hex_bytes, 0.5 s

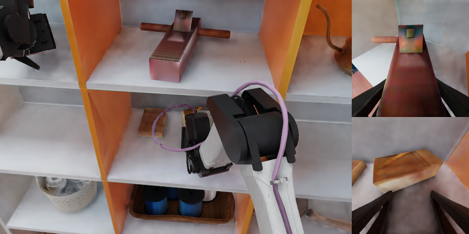R 87 603 671, 15 42 89, 99 -3 -15, 73. L -321 254 581, -42 41 81, 89 -1 46, 62. Camera 617, 0 62 78, 100 0 0

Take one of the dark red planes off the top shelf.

85C7EA8A882780A8153328037FF805800800800C34
